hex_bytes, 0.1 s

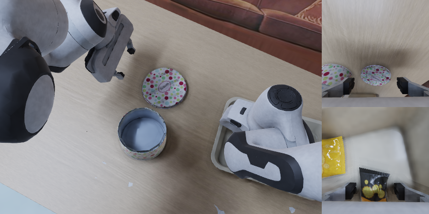R 256 859 298, 1 100 1, -84 0 54, 67. L -103 778 511, 49 86 -16, 31 0 95, 78. Camera 873, 0 90 43, 100 0 0

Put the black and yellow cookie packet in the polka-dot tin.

8028017ED81080C8002FC80080080080080080001B
